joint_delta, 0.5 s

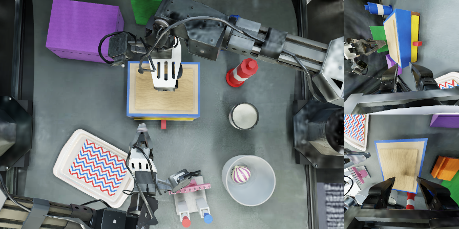R joints -22 30 -20 11 83 -21, 142 -5 123, -20 2 -98, 98 -1 -20, 61. L joints -25 32 3 53 88 -41, 4 55 105, 86 -5 -51, -50 4 -86, 33. Camera -5 -1 700, 8 -3 -100, 0 -100 3

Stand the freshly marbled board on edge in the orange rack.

R499491499507497497501 L493637408616622457501
